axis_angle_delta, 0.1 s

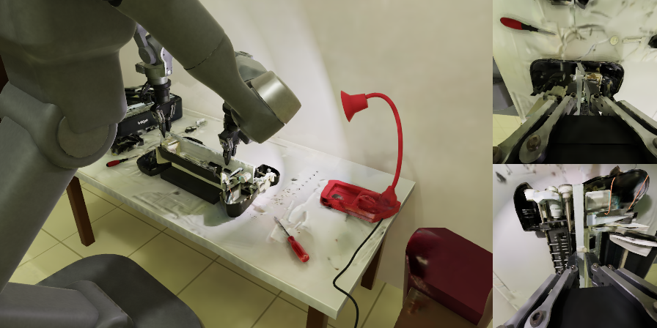R 416 -18 89, -3 13 -99, -99 -11 1, 16. L 399 268 91, 0 0 -100, 99 11 0, 16. Camera -323 -752 716, 64 57 -52, 67 -74 0

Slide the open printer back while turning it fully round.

right position: 3.0 0.3 0.4; rotation: 0.32 -0.80 -0.51 1.2; gripper: 1.5
left position: 2.0 0.2 0.0; rotation: -0.80 0.47 -0.36 0.2; gripper: 1.5
